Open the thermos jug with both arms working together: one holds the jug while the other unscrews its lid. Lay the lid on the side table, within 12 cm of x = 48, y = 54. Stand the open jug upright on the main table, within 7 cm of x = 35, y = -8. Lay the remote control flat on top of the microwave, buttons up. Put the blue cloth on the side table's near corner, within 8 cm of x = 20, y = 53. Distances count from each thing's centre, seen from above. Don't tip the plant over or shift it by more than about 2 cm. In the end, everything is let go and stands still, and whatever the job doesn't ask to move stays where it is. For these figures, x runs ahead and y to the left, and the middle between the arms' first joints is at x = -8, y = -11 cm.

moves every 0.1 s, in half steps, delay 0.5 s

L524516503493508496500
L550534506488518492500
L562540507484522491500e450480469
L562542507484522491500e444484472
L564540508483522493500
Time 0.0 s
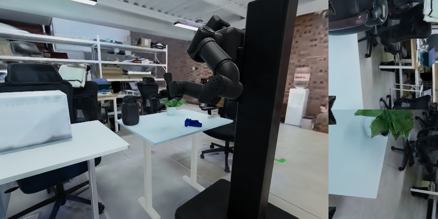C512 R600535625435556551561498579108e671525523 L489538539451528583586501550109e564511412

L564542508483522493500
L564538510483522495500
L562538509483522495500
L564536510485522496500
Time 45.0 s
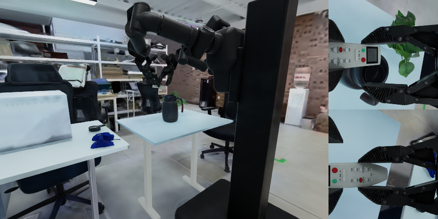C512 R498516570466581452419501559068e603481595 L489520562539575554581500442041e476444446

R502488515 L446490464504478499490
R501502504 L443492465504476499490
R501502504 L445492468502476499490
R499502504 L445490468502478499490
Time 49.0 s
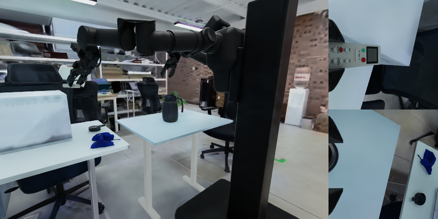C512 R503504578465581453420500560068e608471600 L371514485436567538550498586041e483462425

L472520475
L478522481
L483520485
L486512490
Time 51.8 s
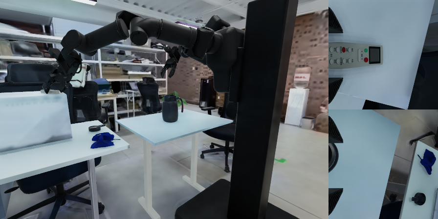C512 R503504578465581453420500560068e608471600 L354521471435569533547502588069e476451443

L499492502
hold
hold
L498496499
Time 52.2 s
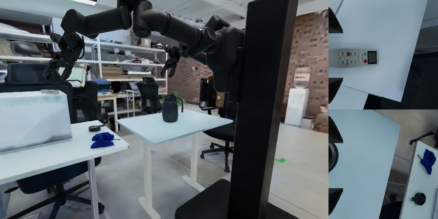C512 R503504578465581453420500560068e608471600 L360502468435567534547501588069e481446432

hold
hold
hold
hold
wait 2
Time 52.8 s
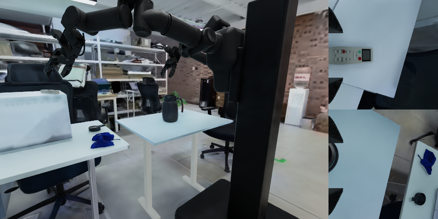C512 R503504578465581453420500560068e608471600 L360502468435567535547500588069e481446430

hold
hold
hold
hold
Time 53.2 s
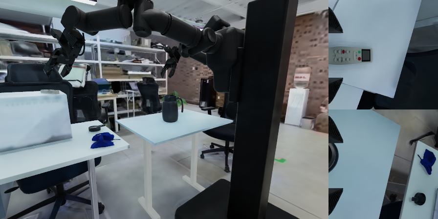C512 R503504578465581453420500560068e608471600 L360502468435567535547500588069e481446430

hold
hold
hold
hold
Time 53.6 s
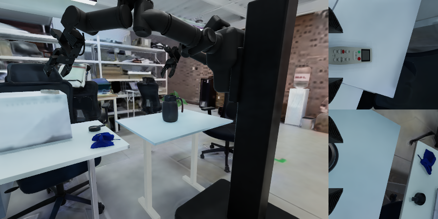C512 R503504578465581453420500560068e608471600 L360501469434567535547500588069e481446430

done
